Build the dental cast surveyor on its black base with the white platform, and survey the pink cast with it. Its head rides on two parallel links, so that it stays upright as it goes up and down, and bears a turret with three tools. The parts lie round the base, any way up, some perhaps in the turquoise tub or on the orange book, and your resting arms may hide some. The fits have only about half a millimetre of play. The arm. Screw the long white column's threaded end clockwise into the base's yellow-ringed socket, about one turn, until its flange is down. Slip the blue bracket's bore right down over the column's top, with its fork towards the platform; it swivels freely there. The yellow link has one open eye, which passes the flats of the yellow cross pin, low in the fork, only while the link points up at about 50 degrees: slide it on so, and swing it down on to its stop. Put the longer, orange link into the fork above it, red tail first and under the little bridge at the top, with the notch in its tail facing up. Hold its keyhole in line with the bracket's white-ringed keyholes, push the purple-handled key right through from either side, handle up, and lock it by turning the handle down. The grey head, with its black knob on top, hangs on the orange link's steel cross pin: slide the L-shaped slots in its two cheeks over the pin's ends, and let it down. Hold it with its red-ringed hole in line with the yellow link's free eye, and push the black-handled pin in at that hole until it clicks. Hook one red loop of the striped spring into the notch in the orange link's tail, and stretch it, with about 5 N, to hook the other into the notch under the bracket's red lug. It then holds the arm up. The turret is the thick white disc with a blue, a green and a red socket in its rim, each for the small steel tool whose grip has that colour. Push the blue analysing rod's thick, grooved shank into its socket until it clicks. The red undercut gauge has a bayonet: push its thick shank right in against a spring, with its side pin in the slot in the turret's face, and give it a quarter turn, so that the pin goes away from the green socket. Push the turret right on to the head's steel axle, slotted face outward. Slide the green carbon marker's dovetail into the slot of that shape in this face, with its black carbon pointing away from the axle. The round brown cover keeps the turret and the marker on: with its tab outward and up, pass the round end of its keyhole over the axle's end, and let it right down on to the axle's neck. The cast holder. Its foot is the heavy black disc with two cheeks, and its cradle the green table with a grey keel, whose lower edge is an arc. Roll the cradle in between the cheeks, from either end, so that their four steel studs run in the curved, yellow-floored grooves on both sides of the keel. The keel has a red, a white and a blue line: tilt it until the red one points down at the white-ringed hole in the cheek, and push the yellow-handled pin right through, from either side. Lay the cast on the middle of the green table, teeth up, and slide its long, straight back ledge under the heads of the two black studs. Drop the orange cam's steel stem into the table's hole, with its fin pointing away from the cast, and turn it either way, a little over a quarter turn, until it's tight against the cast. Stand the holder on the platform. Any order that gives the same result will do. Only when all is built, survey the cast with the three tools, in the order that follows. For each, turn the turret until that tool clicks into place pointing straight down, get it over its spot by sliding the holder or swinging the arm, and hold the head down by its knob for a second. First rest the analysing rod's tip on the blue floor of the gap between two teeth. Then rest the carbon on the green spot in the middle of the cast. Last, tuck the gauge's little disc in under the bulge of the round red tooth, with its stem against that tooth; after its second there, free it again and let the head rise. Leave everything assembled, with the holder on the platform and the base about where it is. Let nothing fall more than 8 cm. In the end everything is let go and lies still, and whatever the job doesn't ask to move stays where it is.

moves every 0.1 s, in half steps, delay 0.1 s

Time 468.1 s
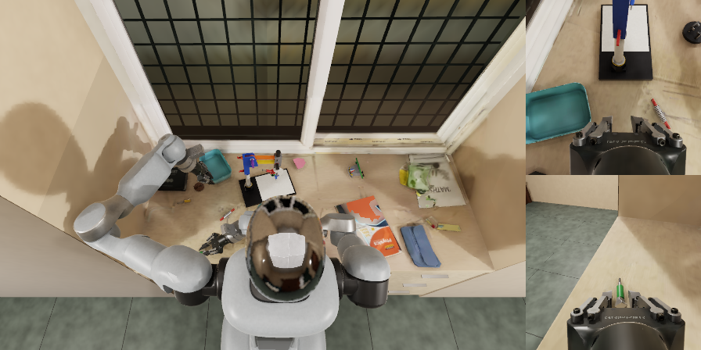C559 R427821337422558478473500596024e572760341 L443785411535593507525498403030e377705324

R498502499
hold
hold
R501500498501500498476
R501500498501500498476
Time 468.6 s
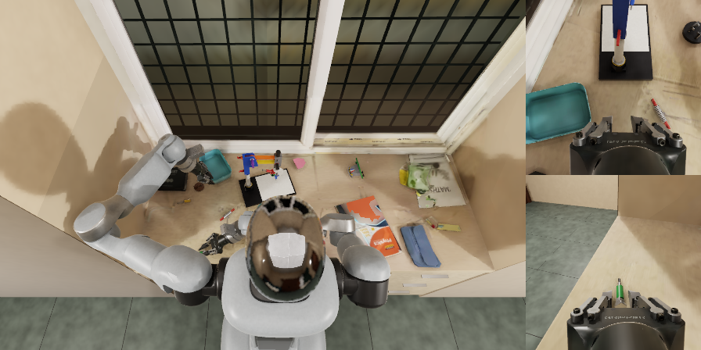C559 R426822337422558478473500596020e572760341 L443785411535593507525498403030e377705324

R498498499500498500486
R500498500500498500490
R502498501500500500490
R500500500500500500490
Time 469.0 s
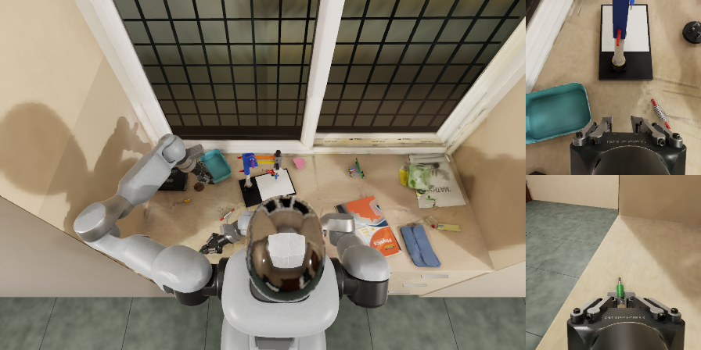C559 R426821337422559478472500596011e572760341 L443785411535593507525498403030e377705324

R500500500
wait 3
R502472501
R502444501
R510424507499502502490
R521426512
R521442515499502502490
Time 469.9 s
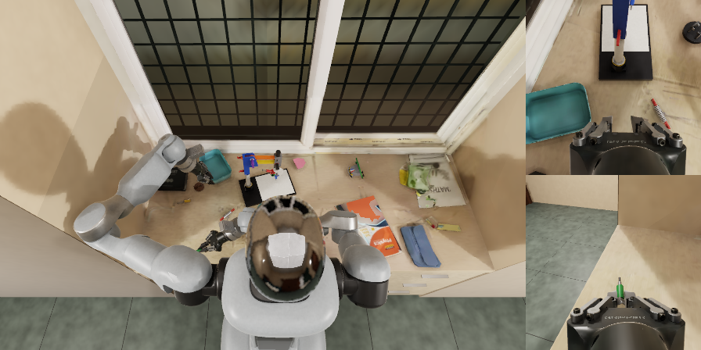C559 R427811338422559478473501596011e575758343 L443785411535593507525498403030e377705324

R533452523496504502490 L516498499
R549460527493508503490 L531496495503502500500e501490506
R560462537493510503490 L542494493506504499500e501490506
R537476521 L525498493
